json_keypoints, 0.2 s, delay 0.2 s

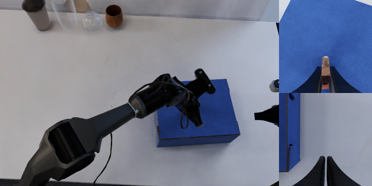R 285 -382 169, 33 4 -94, 12 -99 0, 2. L 321 -161 132, 24 -45 -86, -89 -45 -1, 8. Camera -3 3 857, 44 1 -90, 5 -100 2
{"right": {"points": [245.8, -387.6, 282.0, 284.1, -371.4, 168.9, 286.7, -393.1, 168.8]}, "left": {"points": [293.0, -106.9, 235.7, 308.7, -167.0, 132.1, 334.0, -154.1, 132.3]}}

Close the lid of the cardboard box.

{"right": {"points": [245.7, -387.5, 281.9, 284.0, -371.2, 168.7, 286.6, -393.4, 168.7]}, "left": {"points": [290.1, -107.0, 226.2, 308.7, -165.5, 122.5, 327.9, -155.8, 122.7]}}
